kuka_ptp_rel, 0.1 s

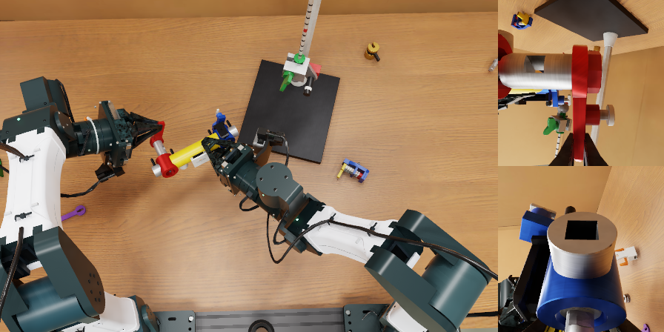R joints 49 101 40 53 0 91, 327 107 183, 68 72 -15, -11 -9 -99, 28. L joints 17 97 74 -58 64 -109, 355 202 220, 34 -84 -43, 89 43 -15, 7. Camera 34 43 928, 32 -1 -95, -3 -100 0

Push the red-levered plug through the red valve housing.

R: GRIP(0.0)
L: PTP_REL {A1 0.08, A2 0.04, A3 -0.13, A4 0.06, A5 0.00, A6 0.14}
L: GRIP(0.0)
